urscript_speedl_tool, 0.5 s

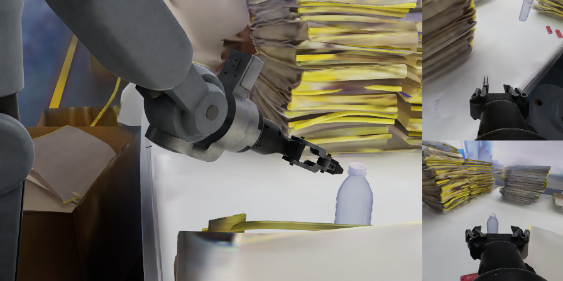R 163 375 855, 68 50 54, 62 0 -79, 89. L -82 519 1433, 48 81 -34, -57 -1 -82, 45. Camera 603, 0 37 93, 100 0 0

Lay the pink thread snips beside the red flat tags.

speedl(in_tool([0.000, 0.000, 0.000, 0.00, 0.00, 0.00]), a=5) # right
rq_move(31) # right
speedl(in_tool([-0.046, -0.058, -0.036, 0.02, -0.01, 0.00]), a=5) # left
rq_move(141) # left
